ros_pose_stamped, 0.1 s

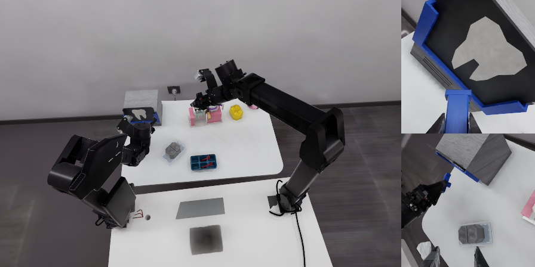R 350 -5 270, 24 72 -65, 54 -66 -52, 29. L 362 224 115, 81 12 -57, 47 -71 52, 18. Camera -115 12 931, 46 -3 -89, -10 -100 -2
right_pose: {position: {x: 0.3500, y: -0.0050, z: 0.2701}, orientation: {x: -0.882, y: -0.218, z: -0.224, w: 0.352}}
right_gripper: {position: 0.0286}
left_pose: {position: {x: 0.3623, y: 0.2238, z: 0.1147}, orientation: {x: 0.809, y: 0.360, z: 0.448, w: 0.125}}
left_gripper: {position: 0.0175}

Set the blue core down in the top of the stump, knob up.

right_pose: {position: {x: 0.3520, y: 0.0018, z: 0.2714}, orientation: {x: -0.891, y: -0.197, z: -0.217, w: 0.348}}
right_gripper: {position: 0.0284}
left_pose: {position: {x: 0.3593, y: 0.1952, z: 0.1466}, orientation: {x: 0.762, y: 0.440, z: 0.383, w: 0.280}}
left_gripper: {position: 0.0000}
